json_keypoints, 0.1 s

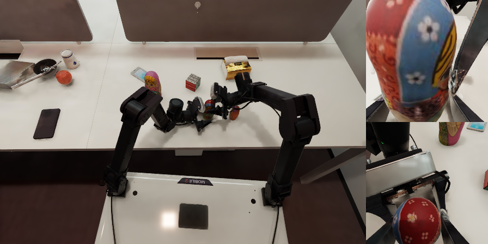R 365 -55 85, 3 81 -59, 99 -8 -7, 48. L 365 -56 24, 31 -92 -22, -95 -32 1, 77. Camera -187 45 866, 51 2 -86, 6 -100 1
{"right": {"points": [362.2, -151.6, 155.3, 331.5, -52.0, 86.8, 399.4, -57.5, 82.3]}, "left": {"points": [327.0, 54.9, 50.3, 318.4, -71.6, 23.9, 410.7, -40.2, 23.3]}}

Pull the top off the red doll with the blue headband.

{"right": {"points": [365.0, -148.5, 164.0, 344.6, -48.0, 96.4, 395.8, -51.3, 95.7]}, "left": {"points": [323.9, 55.1, 50.9, 315.1, -71.5, 24.9, 407.8, -40.0, 24.2]}}
